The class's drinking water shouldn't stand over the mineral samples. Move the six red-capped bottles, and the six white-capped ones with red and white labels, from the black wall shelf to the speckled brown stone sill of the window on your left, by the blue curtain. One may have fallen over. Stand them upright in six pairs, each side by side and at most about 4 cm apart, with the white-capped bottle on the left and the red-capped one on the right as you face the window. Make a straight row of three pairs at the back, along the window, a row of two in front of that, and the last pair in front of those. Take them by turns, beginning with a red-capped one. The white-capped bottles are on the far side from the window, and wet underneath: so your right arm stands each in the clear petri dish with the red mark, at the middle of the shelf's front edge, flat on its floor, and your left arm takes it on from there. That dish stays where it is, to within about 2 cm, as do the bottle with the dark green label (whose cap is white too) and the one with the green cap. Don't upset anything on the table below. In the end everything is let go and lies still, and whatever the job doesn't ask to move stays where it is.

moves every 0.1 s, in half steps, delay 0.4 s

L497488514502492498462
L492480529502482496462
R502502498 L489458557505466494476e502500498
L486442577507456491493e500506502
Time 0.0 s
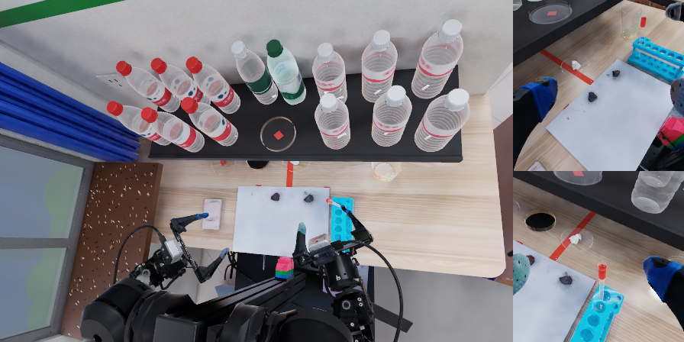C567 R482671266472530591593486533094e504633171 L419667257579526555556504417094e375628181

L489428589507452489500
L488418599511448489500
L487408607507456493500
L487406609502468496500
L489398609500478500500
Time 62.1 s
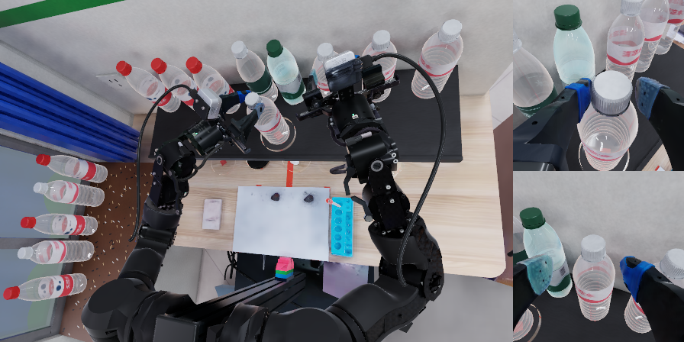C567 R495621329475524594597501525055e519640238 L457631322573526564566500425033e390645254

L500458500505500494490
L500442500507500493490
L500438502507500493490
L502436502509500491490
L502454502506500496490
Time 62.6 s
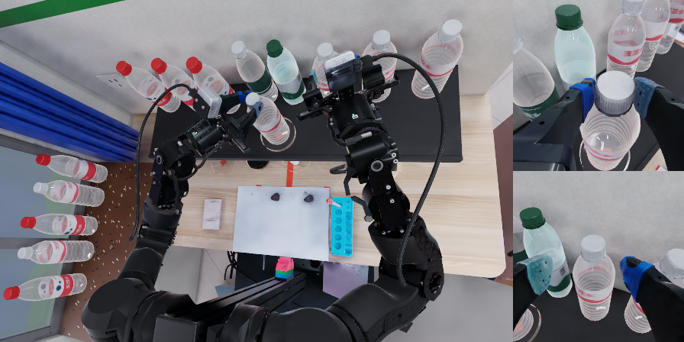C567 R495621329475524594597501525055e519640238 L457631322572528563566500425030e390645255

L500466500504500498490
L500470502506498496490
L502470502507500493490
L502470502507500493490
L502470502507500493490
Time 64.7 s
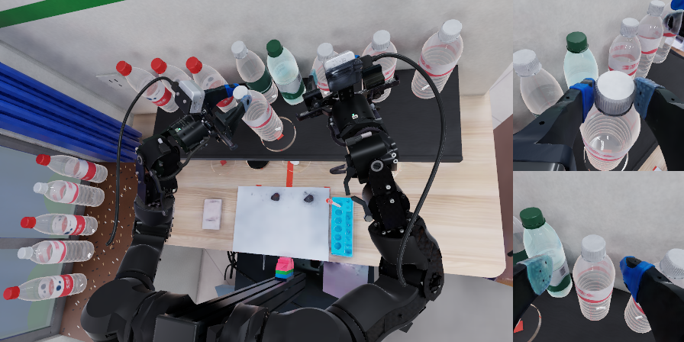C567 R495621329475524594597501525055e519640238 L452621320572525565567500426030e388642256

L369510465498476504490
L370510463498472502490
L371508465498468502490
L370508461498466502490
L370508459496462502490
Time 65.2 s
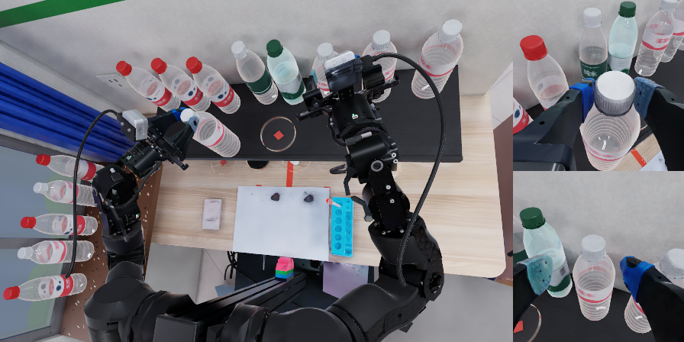C567 R495621329475524594597501525055e519640238 L422621313561526575578499437030e372643240

L370512457496458500490
L376512452496458498490
L379524446496458498490
L381532442496458500490
L388546433496456500490
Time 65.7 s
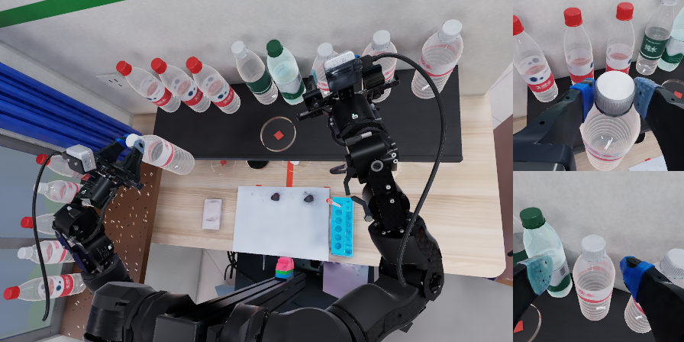C567 R495621329475524594597501525055e519640238 L389621303534526590593501464030e369645219

L394552429496456500490
L403554420496458498490
L409552415496460498490e549500440
L412546407498458498490e549490434
L417544399496458498490
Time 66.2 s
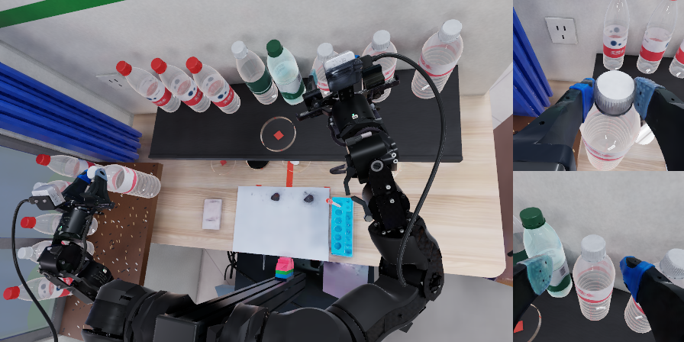C567 R495621329475524594597501525055e519640238 L359627289497526597600500503030e379651207

L423530392496456498490
L427516390498454498490e533474443
L428504388498454500490e523442414
L430506383494454501490
L430506379494452499490
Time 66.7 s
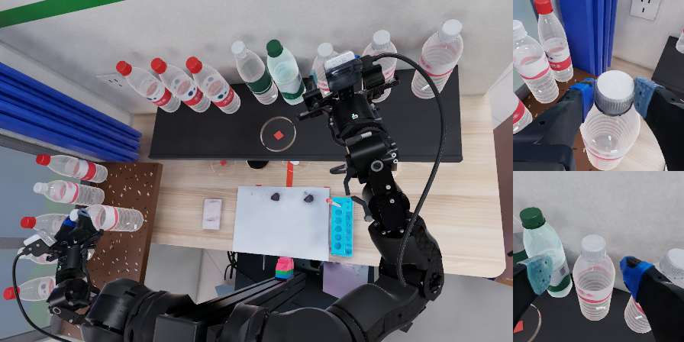C567 R495621329475524594597501525055e519640238 L336637265460526588591499542030e393651194

L430504381496450498490e507436445
L428500382496450500490
L430506381494448499490
L428504384496446498490
L424496388496446500490e465466487
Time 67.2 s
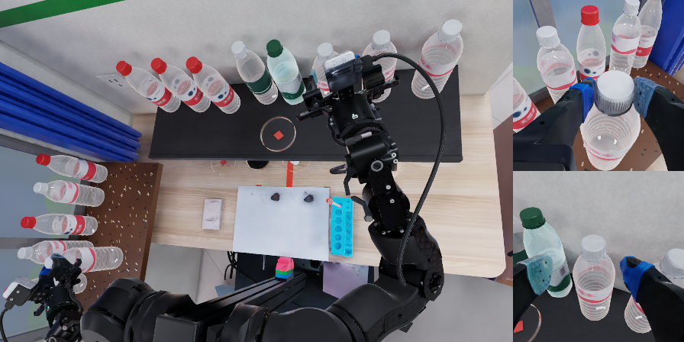C567 R495621329475524594597501525055e519640238 L318638236426525563564498577030e400641179

L415490401496450502490e443466493
L406492408494454501490
L400496438494466499490
L399494464494474501490
L419498491494486502490e426470526
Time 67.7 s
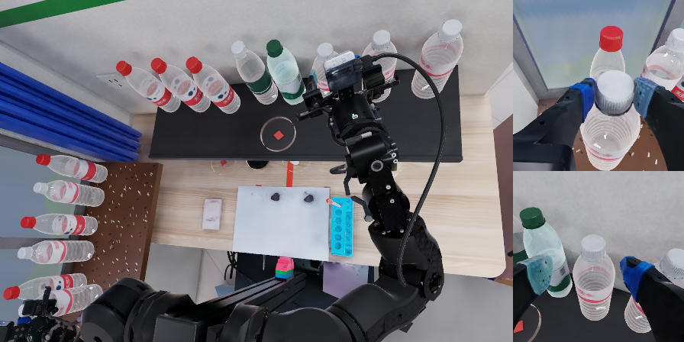C567 R495621329475524594597501525055e519640238 L300640207406527521520497598030e396634175

L440506505494494502490e446472521
L470526504492498497490
L488526499492498499490
L494512499
L494500502494502501490
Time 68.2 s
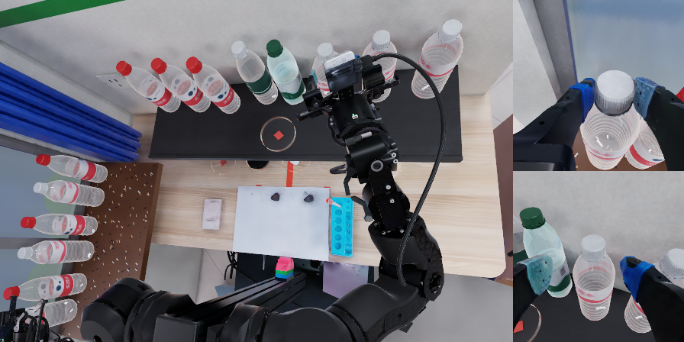C567 R495621329475524594597501525055e519640238 L278640197404527497496496600030e379630180

L494490502494502502490
L494490504494502502490
L494490504494502502490
L494490504494502502490
L496492502
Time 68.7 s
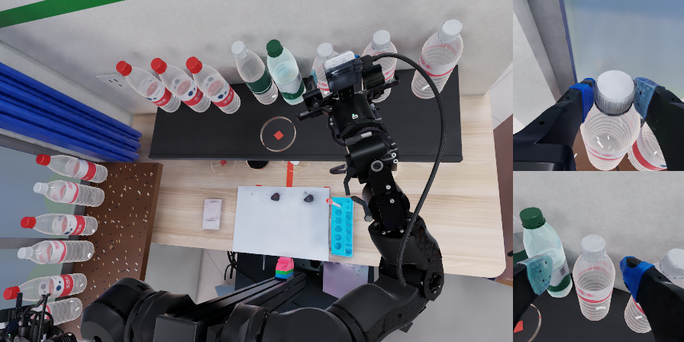C567 R495621329475524594597501525055e519640238 L276646196404529495494497600030e376630182

L498496500e498488494
hold
hold
hold
hold
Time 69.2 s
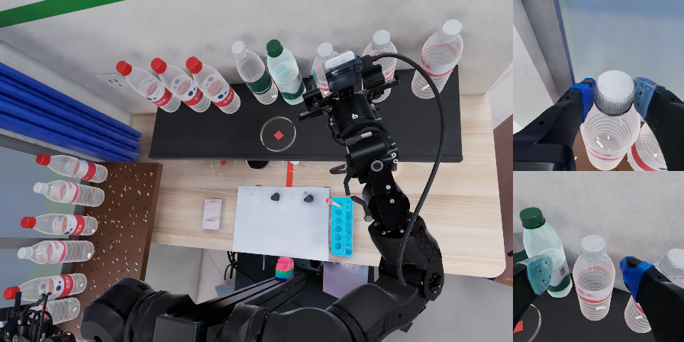C567 R495621329475524594597501525055e519640238 L275645197404527495495499600030e376629182

L500510498
L500522498
L502522500500500498527
L502518504500502498527
L512496505502502498521
L528494500503500492505
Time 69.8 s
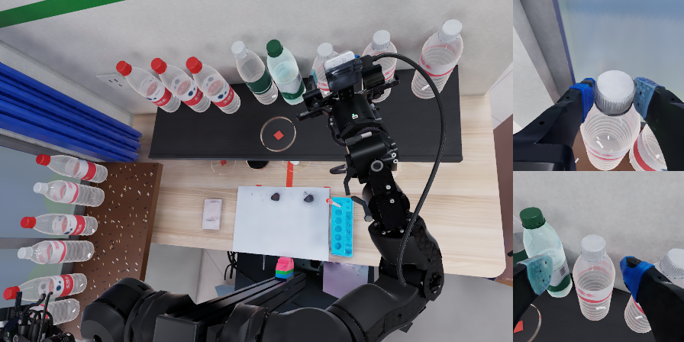C567 R495621329475524594597501525055e519640238 L275645197404527495495500600030e375628182

L541480505501502492500e526480470
L549480510501502490500e530480469
L552494548501510490500
L555510576501516492500
L557520606499520490500
